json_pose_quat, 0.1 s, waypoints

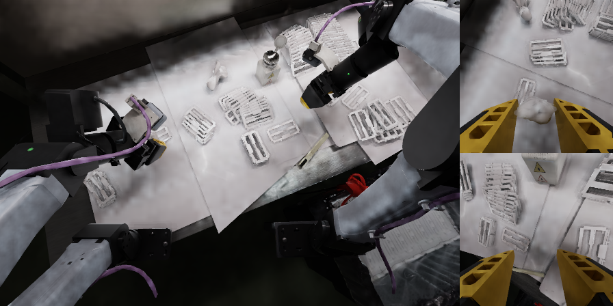R 351 -234 87, 2 42 -91, 64 -70 -31, 59. L 245 168 95, 46 -35 -82, -69 -72 -9, 47. Camera 55 -13 573, 29 -1 -96, -3 -100 0
{"right": {"position": [0.351, -0.234, 0.087], "rotation": [0.199, -0.919, -0.330, -0.083], "gripper": 0.059}, "left": {"position": [0.245, 0.168, 0.095], "rotation": [0.073, 0.878, -0.370, 0.294], "gripper": 0.047}}

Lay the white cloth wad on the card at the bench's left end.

{"right": {"position": [0.399, -0.306, 0.068], "rotation": [0.061, -0.926, -0.336, -0.159]}, "left": {"position": [0.219, 0.235, 0.068], "rotation": [0.069, 0.912, -0.367, 0.168], "gripper": 0.041}}
